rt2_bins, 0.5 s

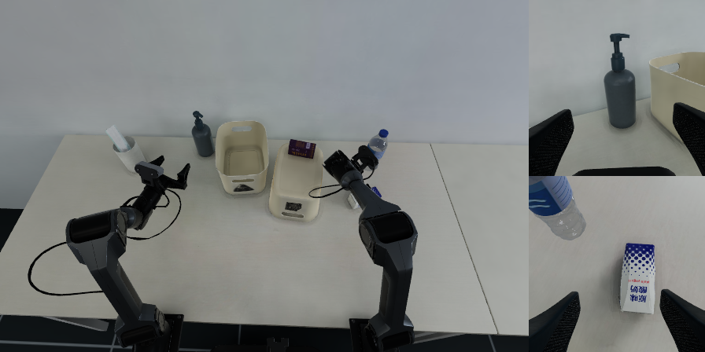R 458 -302 116, 27 -50 -82, -90 -44 -3, 76. L 492 315 160, 94 -31 -12, -31 -95 -1, 92. Camera -81 -6 952, 56 2 -83, 2 -100 -1

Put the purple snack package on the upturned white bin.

0 124 121 115 127 129 117 70 128 128 128 128 128 128 32
